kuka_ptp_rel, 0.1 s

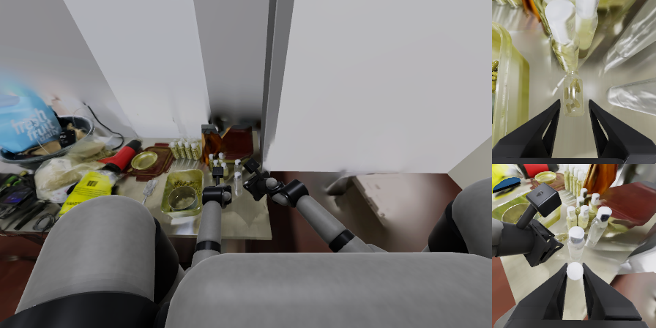R joints 4 16 -32 -106 -5 37 -20, 517 52 112, 52 60 -61, 76 -66 0, 24. L joints 16 -4 -1 -101 -9 50 -1, 535 168 27, 61 2 -79, 3 -100 0, 47. Torso joints 720. Base. Camera 64 58 706, 69 0 -72, 0 -100 0

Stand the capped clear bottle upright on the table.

R: GRIP(19.7)
L: PTP_REL {A1 -0.14, A2 -0.99, A3 0.55, A4 0.88, A5 -1.53, A6 -0.50, A7 -0.20}
L: GRIP(48.2)
